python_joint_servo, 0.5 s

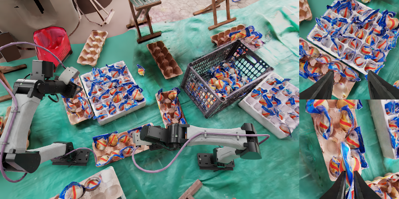R joints 85 92 79 -50 13 -21, 73 -15 195, 26 43 -87, 93 13 34, 10. L joints -2 69 79 -66 16 23, 284 341 292, 52 -30 -80, -50 -87 0, 46. Camera -132 -14 966, 47 -1 -88, 3 -100 2
right.servo_j([1.475, 1.604, 1.375, -0.865, 0.221, -0.360])
right.gripper.move(0.010)
left.servo_j([-0.041, 1.200, 1.379, -1.160, 0.283, 0.395])
left.gripper.move(0.046)

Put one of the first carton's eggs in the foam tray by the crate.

right.servo_j([1.348, 1.400, 1.405, -1.093, 0.247, -0.174])
right.gripper.move(0.004)
left.gripper.move(0.047)
